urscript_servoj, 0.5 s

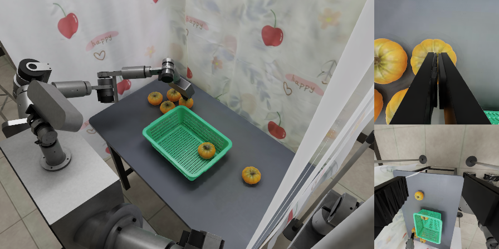R joints 120 61 -116 -108 157 67 96, 283 -519 398, 28 0 -96, -96 -4 -28, 72. L joints 20 79 -52 -55 -34 83 -50, 631 267 81, 37 2 -93, 5 -100 0, 2. Camera -75 -477 1065, 45 47 -76, 72 -69 0
servoj([2.0875, 1.0612, -2.0246, -1.8839, 2.7367, 1.1687, 1.6731]) # right
rq_move(0) # right
servoj([0.3419, 1.3775, -0.9101, -0.9612, -0.5988, 1.4495, -0.8733]) # left
rq_move(248) # left

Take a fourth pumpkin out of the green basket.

rq_move(1) # right
servoj([0.3488, 1.3836, -0.9085, -0.9502, -0.5916, 1.4253, -0.8732]) # left
rq_move(148) # left
